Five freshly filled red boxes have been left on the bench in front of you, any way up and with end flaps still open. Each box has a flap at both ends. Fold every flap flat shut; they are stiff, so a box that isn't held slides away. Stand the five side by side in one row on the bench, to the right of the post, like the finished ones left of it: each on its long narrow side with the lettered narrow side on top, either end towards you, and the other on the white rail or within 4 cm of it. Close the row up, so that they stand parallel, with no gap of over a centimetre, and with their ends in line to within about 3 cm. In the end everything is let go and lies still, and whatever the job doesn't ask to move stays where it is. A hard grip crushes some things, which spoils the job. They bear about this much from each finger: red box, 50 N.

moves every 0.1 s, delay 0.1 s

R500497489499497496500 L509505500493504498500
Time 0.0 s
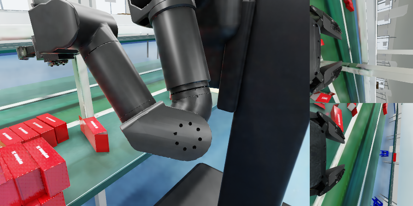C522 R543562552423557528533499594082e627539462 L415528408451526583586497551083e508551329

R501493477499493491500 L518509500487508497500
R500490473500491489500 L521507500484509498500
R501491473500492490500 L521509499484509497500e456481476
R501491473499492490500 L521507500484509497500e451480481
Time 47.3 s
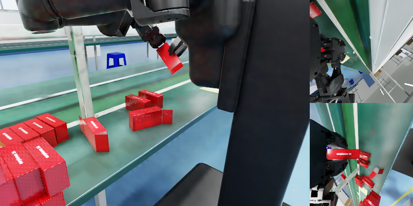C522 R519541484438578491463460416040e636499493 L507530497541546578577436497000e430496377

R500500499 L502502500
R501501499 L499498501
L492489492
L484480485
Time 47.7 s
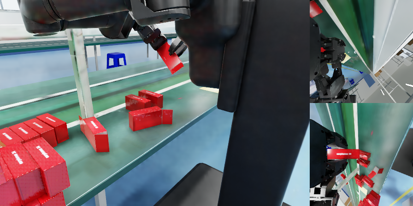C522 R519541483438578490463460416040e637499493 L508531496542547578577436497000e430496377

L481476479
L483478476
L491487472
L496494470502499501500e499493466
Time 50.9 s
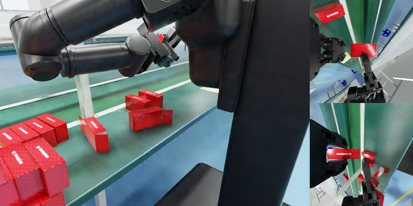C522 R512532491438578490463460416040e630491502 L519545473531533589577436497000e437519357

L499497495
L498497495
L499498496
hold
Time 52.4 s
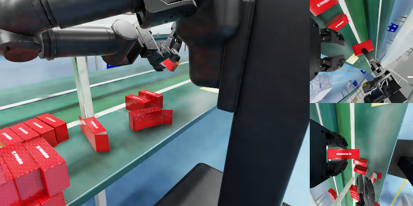C522 R517545495466594489448472419040e617480512 L515547462540545580584446489043e433505348

R509528508497503482490 L486505484494513513520
R509527508497503481490 L485505485495513513508
R510527509498503481490 L484505486495512514500
R510528509498503482490 L484506485494512513500
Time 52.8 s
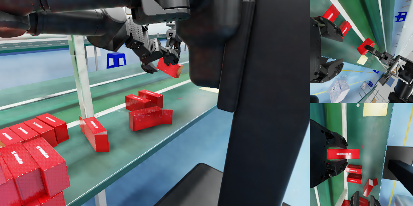C522 R520556498492599487439484422040e602473518 L511550454545560567589460476068e430494347

R510528508498504482490 L486505485494513513500
R509529507499503484490 L486506485495512513500
R507530506499502486490 L487505485495513513500
R505532503499502492490 L487506485494513512500
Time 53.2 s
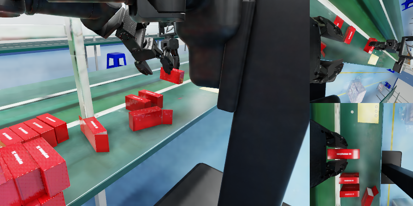C522 R523567501514598485435498424040e587471521 L505553446544574552589474462068e429486350

R504533502499501497490 L487505486494513512500
R504533500 L487506485494512513500
R502532499 L487506485494513513500
R502524499 L488506484494513512500
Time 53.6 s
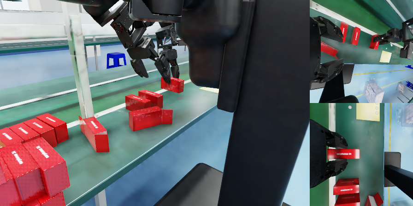C522 R524580502518597484434500425040e580475522 L501556438538585536583485447068e428479358

R502517499 L487506485495513513500
R501509499 L488506484494513513500
R501505498 L488506483494513512500
R500503499500500500514 L488507483494513512500
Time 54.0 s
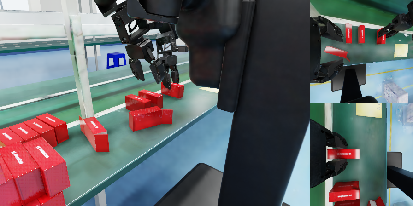C522 R524586502519597483434500425040e577477523 L495559431527594521574494433068e429472367

R501503499500500500514 L488507483494513513500e506481526
R500490500500501500513 L490507484494513511500e508480526
R499480501500501500507 L491506486495511510500
R497478502 L492504489496508508500
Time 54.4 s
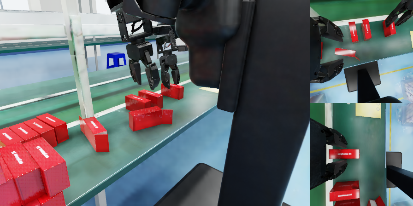C522 R524584502519597484433500425052e578477523 L491562424514599509561499421068e431466376

R499487500 L497502493497505504500
R500490500 L497502495498504503500
R501489500 L496503495498504504500
R500489501 L497502494498504504500e507487510
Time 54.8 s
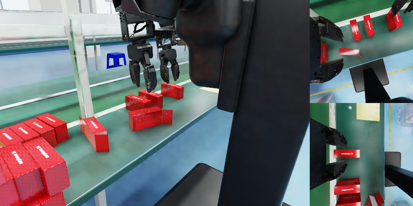C522 R523577502519597484433500425053e579474522 L489563421507600504555499416068e433463380

R500491500 L498502495498504503500e507486509
R501493500 L497501497499503503500
R501494499 L498501498499502502500
R501495499 L499501498499502502500
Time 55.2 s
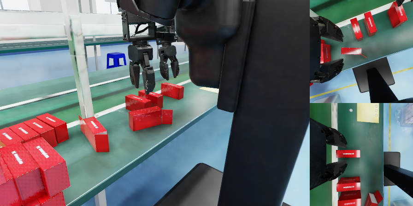C522 R523574503518597484433500425053e580472522 L488564419503600501551500414068e435460384

R501495500 L498501497499502502500
R502495500 L498501497499502502500
R501496500 L499501498e505491504
R501499499 Le504491503
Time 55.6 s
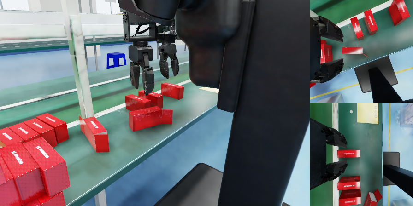C522 R523572503518597484433500425053e580472522 L487564418501600500549499413068e436459385

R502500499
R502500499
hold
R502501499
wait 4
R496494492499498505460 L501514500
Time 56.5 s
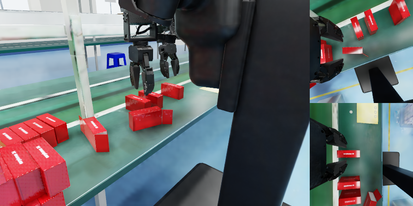C522 R523571503519597484433500425053e581471522 L487564418500600500548500412068e436458386

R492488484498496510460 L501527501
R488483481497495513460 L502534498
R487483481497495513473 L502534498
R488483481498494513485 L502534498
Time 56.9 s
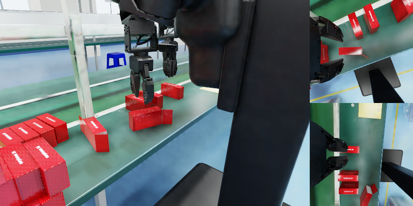C522 R520567497507598481438489422009e588472521 L487575419500600501548501412068e436464390

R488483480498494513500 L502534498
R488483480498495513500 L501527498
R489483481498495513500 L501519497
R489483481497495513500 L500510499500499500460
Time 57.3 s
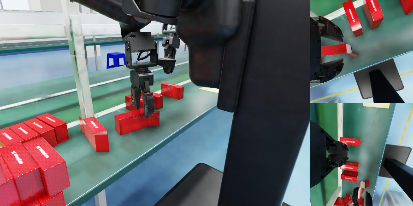C522 R516561489490597478447476418000e596473520 L487586418500600500548500412068e435473393

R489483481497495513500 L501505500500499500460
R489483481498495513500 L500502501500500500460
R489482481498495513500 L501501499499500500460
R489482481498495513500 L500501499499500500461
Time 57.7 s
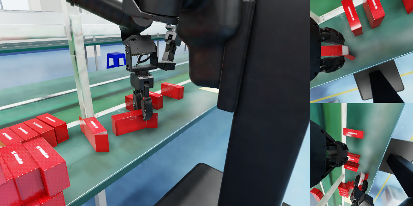C522 R512555481475593473458464416000e603475518 L487588419500600500548500412040e435475394

R489483481498495513500 L500501499500500500461
R489483481498495513500 L500493499500500500461
R489483481498495513500 L500485499
R490484483498496512500 L497473502501499498490
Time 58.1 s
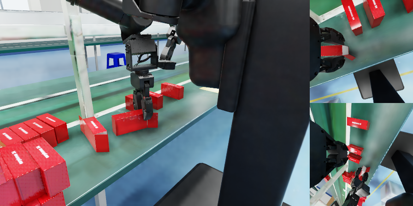C522 R508549473460586467472455415000e609477516 L488586418500600499548499412040e435473393

R491485484498496511500 L495465503502498497490
R493489488499497508500 L493470505503499498490
R492488486499496509500 L493479504505497493490
R490484483498495512500 L492484503507494487490
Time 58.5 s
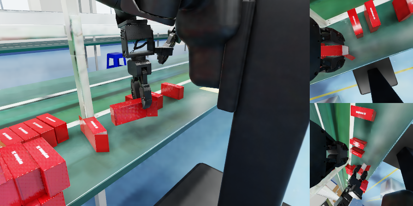C522 R505543467451579463483450415000e612478515 L487575418506600501550498413040e433467382

R491483481497495512500 L491485504509493484490
R491484481497496512500 L490486503509493484490
R490484481498496513500 L489487502508492485490
R491484480498495513500 L488487502508492485490
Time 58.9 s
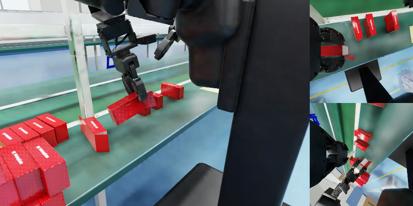C522 R501537460440567457498445416000e616480513 L484569419528595513556495418040e430472350

R492484479497495512500 L488486502508493484490
R492484480497495512500 L487487503507492484490
R491485480497495512500 L487487503507492484490
R491485480497495512500 L487487503508492484490
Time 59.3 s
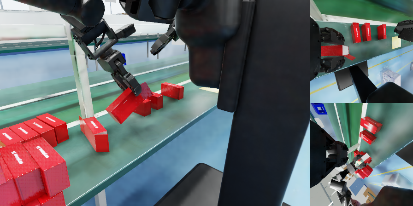C522 R497530452432554450515444419000e618482512 L480564419548584526562489422040e438480326

R492485479497495512500 L487488502508492484490
R493485479497495511500 L488488501507492484490
R493486479497494511500 L488488501507492484490
R492486479497494512500 L488488501507493484490
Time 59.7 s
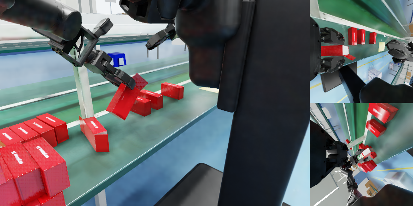C522 R493523444427539444531445422000e616482513 L476558420563566540566482427040e446487314

R492486479497495512500 L488488501507493484490
R493485479497495511500 L488488501507493484490
R493485479497495511500 L488488501506493483490
R493486480497495512500 L488488501506493483490
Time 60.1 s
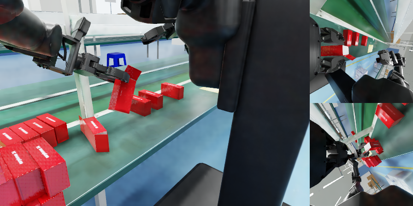C522 R488516435426522437547451427000e609483516 L471551421573542554567472432040e449489310

R493486480497494512500 L488489501507493484490
R492487481497495511500 L489489501507493484490
R491487481497495511500 L489489500506493484490
R491487481497495511500 L489489500506493484490
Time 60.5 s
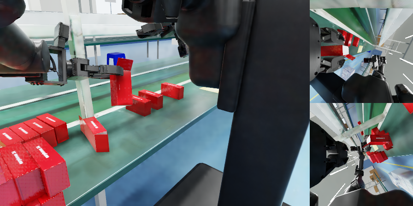C522 R486510428428508431560457433000e600483520 L467546422574521564566464434040e449490311

R494492490498497507500 L494495500504496490490
R498498498
hold
hold
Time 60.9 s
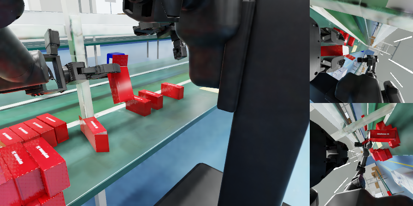C522 R484508424430501429565460436000e593485521 L466544422573509568565460436040e448490312

hold
R498513500500500501540
R496526501499501501540
R496536503498501499540
R496536503498501499540
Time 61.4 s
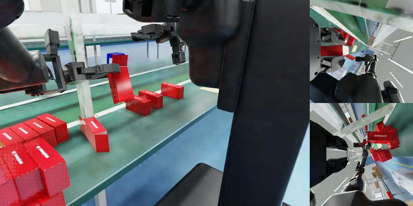C522 R483514424430499429566461436031e590489522 L465544422573509568565460436040e448490312

R496536502499501500531
R497536502499501500520
R496536503499501500508
R496536502499501500500
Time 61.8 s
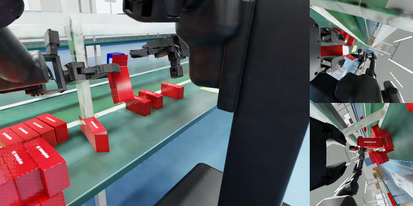C522 R482527425429497430566461435066e585497521 L465544422573509568565460436040e448490312

R496536502498501500500
R497536502
R497536503499501500500
R497535503
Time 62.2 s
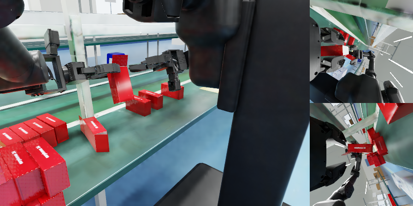C522 R480541426428495430565460436067e579506519 L465544422573509568565460436040e448490312

R493534499499501501500
R490531496e478523489
R484519488e474517490
R479509482
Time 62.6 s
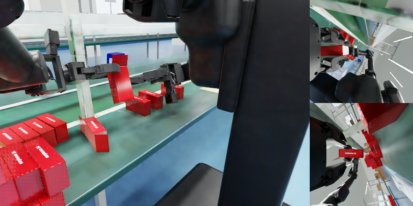C522 R477553425428493431565460435067e573514516 L465544422573509568565460436040e448490312

R480500481
R484499485
R491500493500500500460
R496500497500500500460
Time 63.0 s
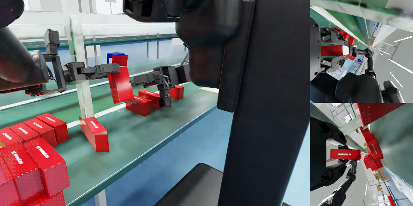C522 R470554418428493431565460436063e565518513 L465544422573509568565460436040e448490312

R498501500500500500460
R499500500500500500460
R499500500500501500460
R499500500500501500460
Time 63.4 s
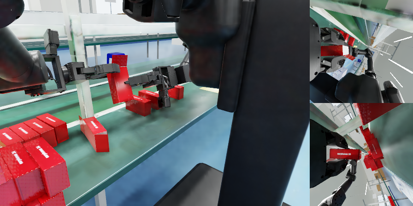C522 R470554418428493431565460436040e564518513 L465544422573509568565460436040e448490312

R499500500500500500460
hold
L500499500500500500529
L500499499500500500529
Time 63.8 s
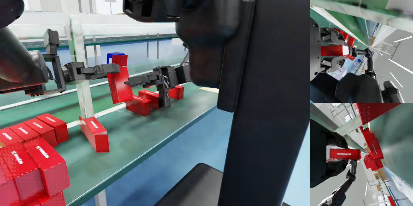C522 R470554418428493431565460436040e564518513 L465544422573509568565460436041e448490312

L496499496500500500526
L491500494499500501512
L484499488
L479498482
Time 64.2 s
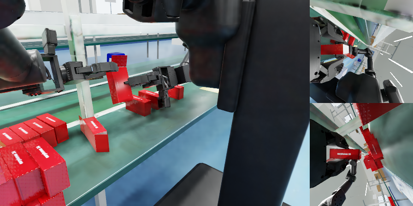C522 R469554418428493431565460435040e564518513 L464543420574509567564459435068e449491310

L487488480499499501460
L499478479498500502460
L502481488500500502460
L506480491500500503460
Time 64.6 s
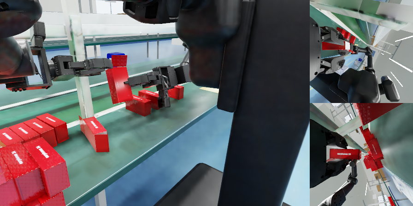C522 R469554418428493431565460435040e564518513 L461537412574511567565459436031e458492303

L512478489498501502469
L511476489499500502481
L506486494
L505489495500500502500
